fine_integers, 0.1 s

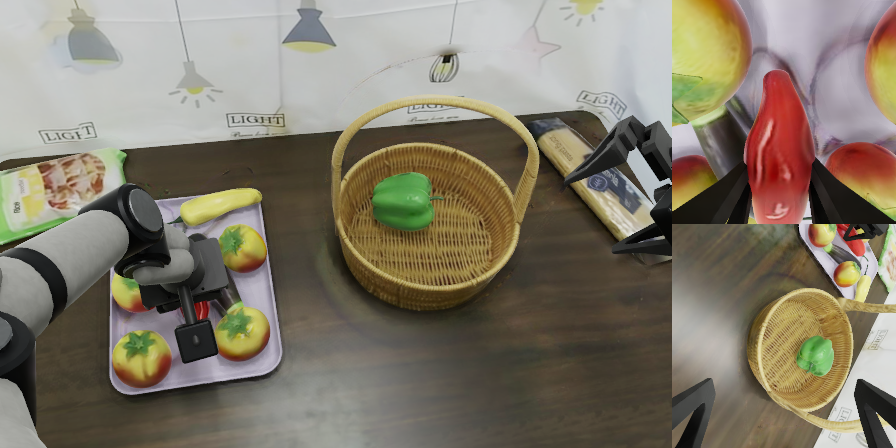R 336 -305 261, 23 64 -73, 71 40 58, 89. L 493 132 53, 19 -1 -98, 1 100 -1, 33. Camera 24 85 842, 54 -17 -82, -31 -95 0
33607,-30473,26090,-12514,-25655,-11121,8917,49275,13203,5267,198,29540,-107,3275

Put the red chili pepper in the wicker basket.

33593,-30497,26089,-12526,-25663,-11114,8913,48555,13286,8516,150,29585,153,0
